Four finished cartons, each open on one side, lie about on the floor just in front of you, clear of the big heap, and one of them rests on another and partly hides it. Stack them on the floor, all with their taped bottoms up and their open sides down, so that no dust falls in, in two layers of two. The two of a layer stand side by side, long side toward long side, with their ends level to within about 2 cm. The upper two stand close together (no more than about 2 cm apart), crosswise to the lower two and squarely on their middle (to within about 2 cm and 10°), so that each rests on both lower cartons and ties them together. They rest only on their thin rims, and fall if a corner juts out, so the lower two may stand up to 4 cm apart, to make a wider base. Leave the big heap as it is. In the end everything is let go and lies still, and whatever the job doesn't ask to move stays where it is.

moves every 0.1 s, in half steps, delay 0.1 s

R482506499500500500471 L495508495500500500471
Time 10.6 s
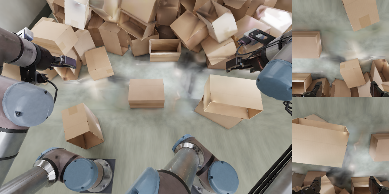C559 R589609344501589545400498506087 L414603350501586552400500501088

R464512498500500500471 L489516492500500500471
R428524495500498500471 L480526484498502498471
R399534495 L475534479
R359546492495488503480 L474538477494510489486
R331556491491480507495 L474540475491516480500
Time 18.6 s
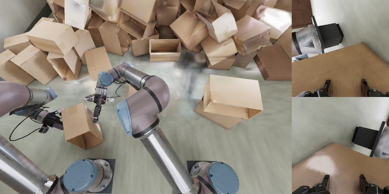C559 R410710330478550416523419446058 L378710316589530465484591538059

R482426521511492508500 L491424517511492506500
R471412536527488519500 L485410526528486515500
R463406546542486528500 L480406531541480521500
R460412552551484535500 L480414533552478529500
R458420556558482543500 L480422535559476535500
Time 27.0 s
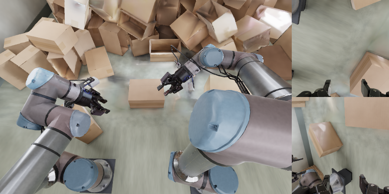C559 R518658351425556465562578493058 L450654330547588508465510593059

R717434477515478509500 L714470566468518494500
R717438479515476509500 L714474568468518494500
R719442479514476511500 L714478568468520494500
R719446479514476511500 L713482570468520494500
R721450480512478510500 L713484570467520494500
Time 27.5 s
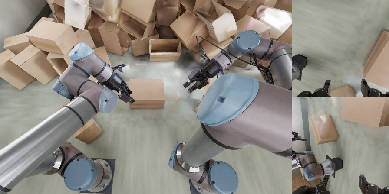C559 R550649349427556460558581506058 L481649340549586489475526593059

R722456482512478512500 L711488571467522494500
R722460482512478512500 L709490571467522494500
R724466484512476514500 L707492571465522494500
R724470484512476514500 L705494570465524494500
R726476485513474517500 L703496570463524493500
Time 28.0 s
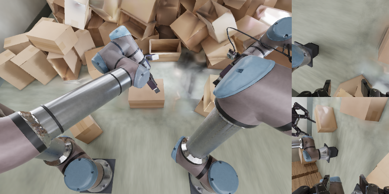C559 R584642347429554456552583518058 L513647350550581468486543589059

R726482487513474519500 L701498568463526493500
R725490489513474520500 L697500567461526491500
R725496491512474522500 L696502565459528491500
R725506493512472526500 L692506564457528490500
R724516494513470531500 L690508562457530490500
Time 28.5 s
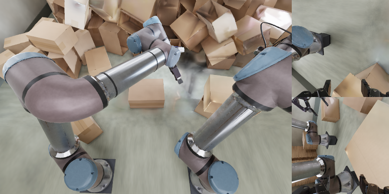C559 R618640346430551450541586530058 L543647361546570446500561579059

R708528494512468537500 L675510555461526491500
R694536495511468541500 L662512549465524492500
R651544494510474536500 L634516534475518494500
R613550491509478532500 L612518522482512497500
R570540492504486523500 L577516511490508498500
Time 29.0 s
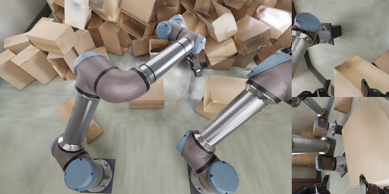C559 R648644346430541441519589540058 L569649369541556428512575565059

R542528493504492515500 L548510506494504499500
R521514494501496508500 L526506503
R511506496 L512502502
R505502497 L506500501
R503500496
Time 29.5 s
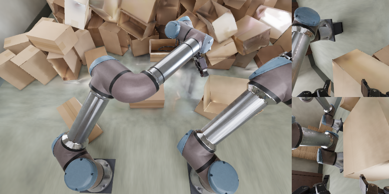C559 R654648345430537439510590542058 L577650369539553425514577562059

hold
hold
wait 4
R499516504 L500516500
R499532508 L502532498
R500564514 L507562497
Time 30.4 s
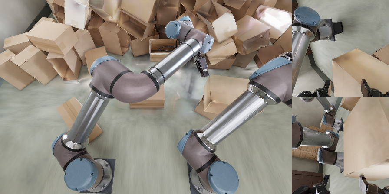C559 R655649345430537439510590542058 L577651370539553425514577562059

R499592520 L511586496
R496616526 L517606493
R493628527 L522620492
R489622527 L526616490
R485614526 L528606489
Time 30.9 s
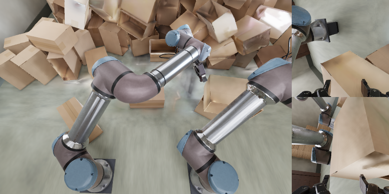C559 R655662347430537439510590542058 L579663369539553425515577562059

R482592521 L530586489
R480574519 L530570489
R481552515 L528548491
R484536511 L526534492
R486522508 L519522493
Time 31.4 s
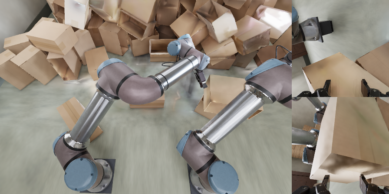C559 R652675350430537439510590542058 L583675368539553425514577562059

R489514506 L515512495
R493508505 L511506498
R495504503 L506502499
R498504502 L504502499
R498502502
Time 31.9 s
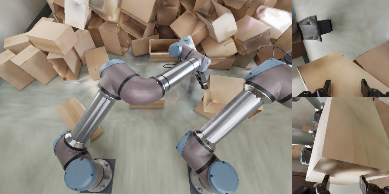C559 R651677351430537439510590542058 L585677367539553425514577562059

R498502502
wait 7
R491490505 L498490502
R485478505500502502500 L493478503500502500500
R459466511502504502500 L471462515500506502500
R436454517501506504500 L448450528502508502500
R398452527503510505500 L411444545501510504500
R366454533503514507500 L382444559503514505500
R340462535507518507500 L358448567507516505500
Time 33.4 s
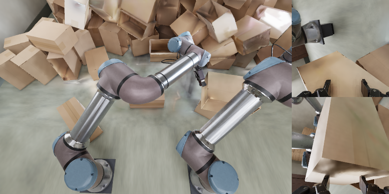C559 R645673353428536440510590543058 L580672370536554424515577562059

R323468536509520506500 L343454572509518506500
R313474534515520505500 L335458571513520504500
R308480531520522503500 L331462570518520503500
R304484529524522502500 L330464566524522502500
R303486524528522501500 L329464563528524501500
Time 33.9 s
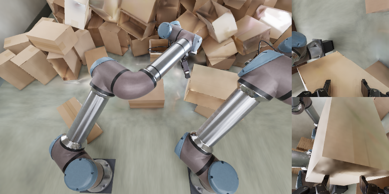C559 R619669358422538450512588547058 L556666381528559424519574565059

R302490520531522499500 L329466560531524499500
R302492516533522498500 L330470554533526500500
R303494512533522496500 L331472550533526498500
R303496510534520494500 L332474546535528498500
R302498504534520492500 L334478542535528496500
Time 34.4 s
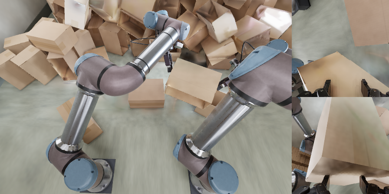C559 R590668361418545466519579558058 L530661390518571432528563573059

R303500502532520489500 L335480538535528496500
R318502499530520489500 L348484532531524495500
R330502495528518491500 L359486526529522495500
R363500494522516492500 L389490517523518494500
R389500495517512495500 L413492511517514495500
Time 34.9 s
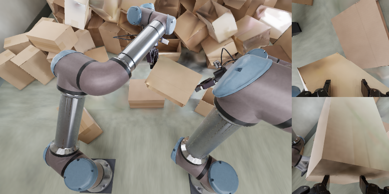C559 R563669361418554482530568567058 L506658396511581443539549578059

R425498497513508496500 L444494506511510496500
R453498500508506499500 L467496502507506497500
R473496501504504499500 L484496501
R486496502 L494498499
R489496502
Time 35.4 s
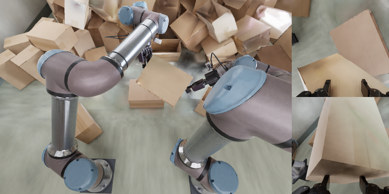C559 R552669360418556489534563570058 L497658397510585447544544578059

R493496503
R493496503
R495496503 L502498498
R496496501 L504498499
R496496501 L504498499
R496496501 L504498499
R496496501 L504498499
R478498500504502501500 L488498500503502496500
R460498499508504499500 L471496501507504495500
R428500495513508496500 L445496503511508494500
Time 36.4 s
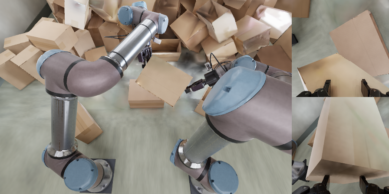C559 R551669360418557489535563570058 L496658397510585448544543579059

R402502493517512493500 L422496505516512493500
R374504488522516492500 L400498505520516489500
R356506485524520488500 L384498504522518488500
R343506481527520486500 L372502502525520484500
R335508477527522486500 L366504499525522484500
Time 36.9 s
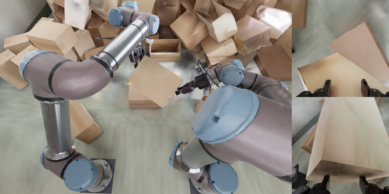C559 R537670359421561500542555572058 L484657398510589455551534579059

R338508476527520484500 L368506497525520482500
R342508472527520484500 L371510494523520482500
R351506472525518484500 L378512491522520481500
R355506471523518484500 L382514490522518481500
R371504471523516486500 L395516488518516481500
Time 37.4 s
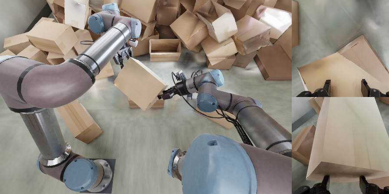C559 R513673355428567516554541573058 L464659399514593465562519576059

R385504474520514487500 L407516488517514483500
R408502480518512491500 L427514487513512484500
R428502483515510495500 L443512488510508488500
R451500489511506496500 L463508490506506491500
R468498494506504499500 L479504492503504494500
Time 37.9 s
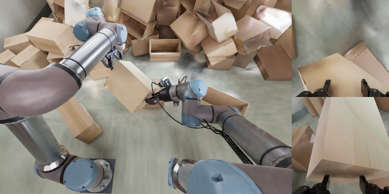C559 R497674351434570527562531572058 L450661397519594472568508573059

R482496497 L491502494
R490496500 L499500496
R494496501 L501498496
R496496501 L503498496
R496496501 L503498496
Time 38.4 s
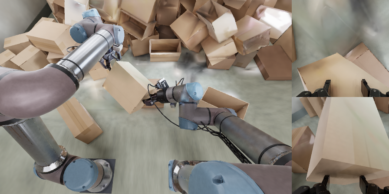C559 R495674351435570529564529572058 L448661397520594473569506572059

R496496501 L503498496
R496496501 L503498496
R496496501 L505498497
R498496502 L505498497
R498496502 L505498497
R482498497504502499500 L491502494501502496500
R467500494509504495500 L477506492503504492500
R437506487516508493500 L451514487508506487500
R412512481520510489500 L430522484511510482500
R381520471527514484500 L402536479517512474500
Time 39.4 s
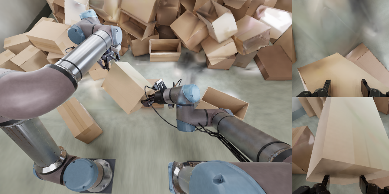C559 R491675350437570532565526571058 L445662397522594474571503571059

R358526465534518482500 L381548473520516467500
R346534461540518481500 L367562471521516461500
R341538460544518479500 L361570470522516457500
R350538466544514481500 L369574471522514457500
R361540468542512481500 L377576472519512459500
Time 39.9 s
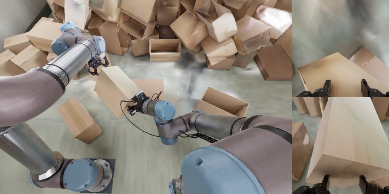C559 R472681345448570549573506568058 L427670394536591481575484564059

R377540472540508483500 L391578475519508461500
R388542476538506482500 L401578477517506462500
R400544480534502482500 L410578478515506462500
R407546484532500479500 L418580480512504464500
R415550487530500479500 L422582482513504462500
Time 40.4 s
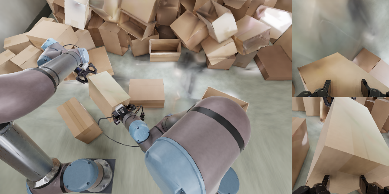C559 R454688341458564564575485564058 L410681391553584488572463558059

R419552490530498477500 L426582483513504462500
R424556493528496479500 L432584484512502464500
R428558494526496478500 L435582487512502466500
R436556495522496479500 L443578488511500471500
R442556496517496483500 L449576489508500475500
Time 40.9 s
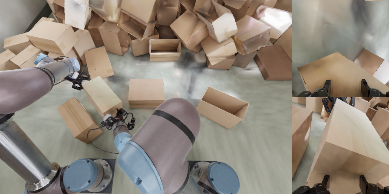C559 R443697339465559573572467561058 L399693389568573492565446553059

R454546498513496486500 L461562491505500481500
R464536500508498491500 L471550491505498485500
R476522500505498495500 L483532493502498490500
R484512501 L491520494501498494500
R487504502 L499510496
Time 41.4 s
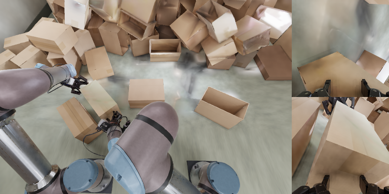C559 R437704339468557576568458560058 L392702388574567495559438551059

R491500503 L501506496
R492500501 L503504496
R494498501 L503502494
R494498501 L503502494
R494498501 L503502494
R494498501 L503502494
R494496501 L503502494
R494496501 L505502495
R495496503 L505502495
R488504500 L495510491
R482510497500498500500 L488516490
R477520494 L480528484497498495500
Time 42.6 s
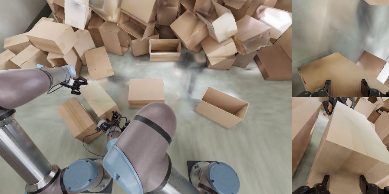C559 R436705339468557576568457560058 L392703388574567496559437551059

R473528493500496498500 L474538483497496495500
R475532494 L478540484497496495500
R480534497 L482540487
R484528497 L490532490
R488520500 L495526493
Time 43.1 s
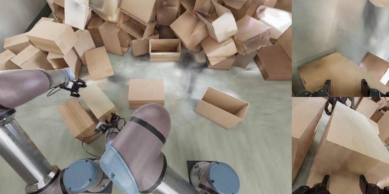C559 R433709338468557576567457561058 L388708386575566497557437552059

R492512501 L499518494
R494506501 L501512494
R494502501 L501506494
R494500501 L503504494
R496500501 L503502496
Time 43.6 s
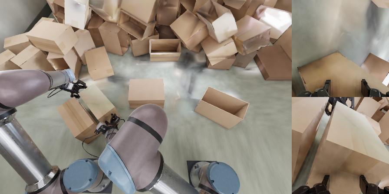C559 R433711338468557576566457561058 L387711386576565497557437552059

R496498501 L503502496
R496498501 L503502496
R496498501 L503502496
R496498501 L503502496
R496498501 L503502496
R496498501 L503502496
R496498501 L503502496
R499498496 L498502500
R504498490 L493502505
R511494482 L486498512
R521492473 L476494520
R535478474500496500500 L463470526497494504500
R547462478500494500500 L454450531495488507500
R571446500501486494500 L453416536488472512500
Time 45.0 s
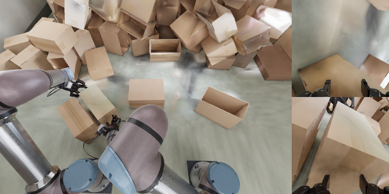C559 R435711335468557575566457561058 L385710388576565497556437553059

R594434522502478490500 L456388543483460517500
R622428556504472489500 L478370547476450520500
R642424580504466487500 L498362546472444521500
R659426601506464487500 L531374542468444519500
R667430612507464485500 L561390537465446516500
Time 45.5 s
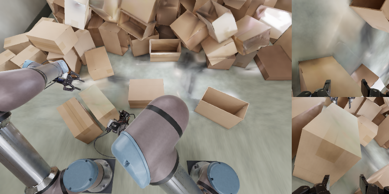C559 R450702340462559571556453568058 L381694394570572505549448570059

R674438620508466487500 L590414530463450514500
R677444624508468487500 L612434524463454514500
R679452625508468487500 L633458517461458512500
R683460625508470487500 L648478512461460512500
R685468624508470489500 L661498506459462511500
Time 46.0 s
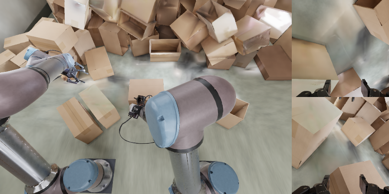C559 R476693358454560566539448575058 L394682399562578507532467589059

R687474624510470490500 L670514501458462511500
R690482620510470490500 L677534496456464511500
R694490619510470490500 L682548493456464511500
R697500618512470488500 L685566490456466511500
R697508614514468488500 L687580488456468511500
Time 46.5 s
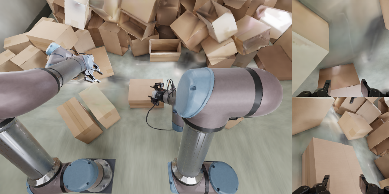C559 R504691376448561560523443579058 L420685400557582501515489598059

R685520605517466487500 L673592486462474508500
R670530595517466487500 L661600485468480507500
R628540579514472488500 L632592487479488504500
R592546565512476490500 L606584488487492502500
R555536544509484493500 L571560490494496501500
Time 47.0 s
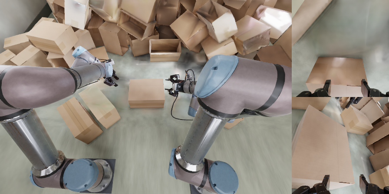C559 R530694391442560555506436577058 L445698398554584492502508600059

R531524530505490495500 L544540493
R515514517502496498500 L523522496
R508506510 L511512496
R505502505 L505506497
R503502505 L502504498
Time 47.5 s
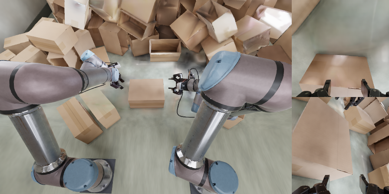C559 R535698396441560554501434575058 L452704398554584492501509600059

hold
hold
hold
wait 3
R496518497 L502512498
R494536497 L505526497
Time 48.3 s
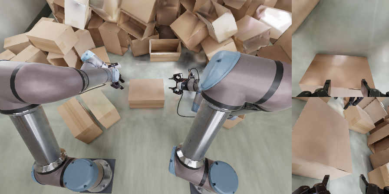C559 R535698396441560554501434575058 L452704397554584491501510600059

R487572496 L511554494
R481604495 L517578493
R472614495 L526584492
R468614494 L530584493
R466594496 L534570494
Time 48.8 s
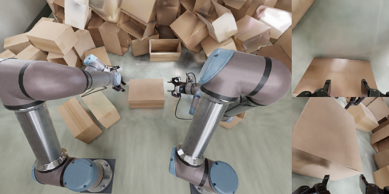C559 R533709396441560554501434575058 L454712397554584491501510600059

R464574496 L536556494
R466552498 L531538495
R470534499 L529526497
R476520500 L523514498
R482512499 L516508499
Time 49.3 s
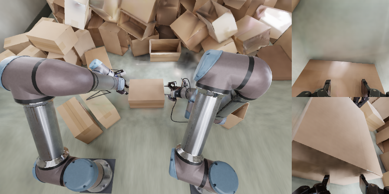C559 R528720396441560554501434575058 L459720396554584491501510600059

R488506498 L510504500
R494504499 L506502499
R496502499
R496502499
R496502499
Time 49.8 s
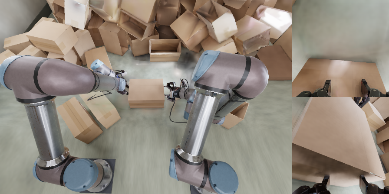C559 R527721396441560554501434575058 L460721396554584492500510600059

R496502497
R496502497
R496502497
R496502497
R496502497
R496502497
R496502497
R492488499 L502488498
R490474498 L502474498
R482446497 L494446497498500500500
R474418497498496500500 L487418496
R456386496492494501500 L471384493490498498500
R442360496486492502500 L457358490486496500500
R428344495475490502500 L442340486476494498500
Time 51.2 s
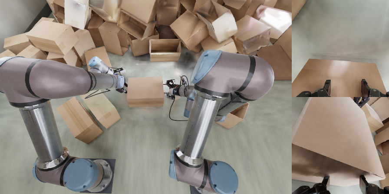C559 R525712396441561553500435576058 L458713395554584490500512599059

R418334496467490500500 L432330482468492498500
R408330494462490499500 L423328476460490497500
R402328493456488496500 L416328471456488496500
R394332490452486494500 L409332462452486496500
R389334487448484493500 L402334457448484493500
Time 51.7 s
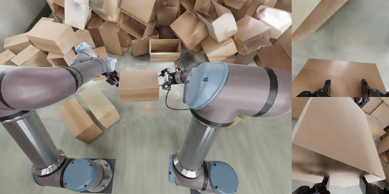C559 R514689396439569539496449586058 L447689392554581478495529596059

R379342481447482491500 L396342445446482493500
R374348478443480488500 L391350438444480492500
R367364473441476488500 L387366425443476490500
R363378470439472489500 L385378417441474488500
R359400461437470491500 L385402405440470485500
